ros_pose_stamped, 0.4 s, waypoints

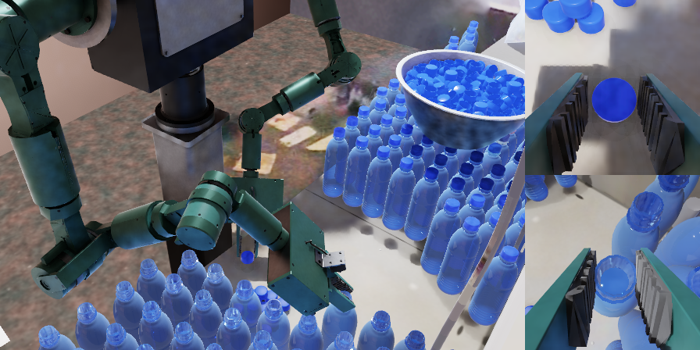R 507 -200 214, 55 36 -75, 55 -84 1, 24. L 223 -90 47, 34 -54 -77, -84 -54 1, 31. Base. Camera 697 -692 873, -46 64 -62, 81 58 0
right_pose: {position: {x: 0.5065, y: -0.1995, z: 0.2140}, orientation: {x: -0.897, y: -0.269, z: -0.337, w: 0.097}}
right_gripper: {position: 0.0243}
left_pose: {position: {x: 0.2225, y: -0.0899, z: 0.0472}, orientation: {x: 0.826, y: -0.448, z: 0.299, w: 0.167}}
left_gripper: {position: 0.0311}
base: {forward: 0.0000, left: 0.0000, turn_left: 0.000}

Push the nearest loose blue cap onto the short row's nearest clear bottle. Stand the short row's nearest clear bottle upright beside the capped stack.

right_pose: {position: {x: 0.5015, y: -0.1862, z: 0.2354}, orientation: {x: -0.897, y: -0.269, z: -0.337, w: 0.096}}
right_gripper: {position: 0.0215}
left_pose: {position: {x: 0.2326, y: -0.0900, z: 0.0715}, orientation: {x: 0.826, y: -0.448, z: 0.299, w: 0.167}}
left_gripper: {position: 0.0280}
base: {forward: -0.0001, left: 0.0002, turn_left: 0.000}
